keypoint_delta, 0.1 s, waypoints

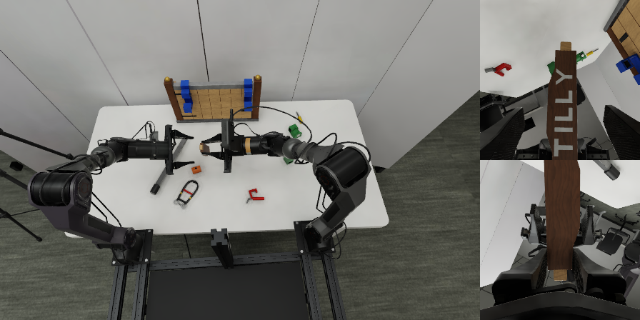R -112 700 420, -96 24 10, 2 43 -90, 29. L -175 752 441, 84 48 25, -4 -42 91, 77. Camera 936, 0 88 47, 100 0 0

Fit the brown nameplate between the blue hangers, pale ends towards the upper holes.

R499492499500509473499484527 L501497499507495490504493499
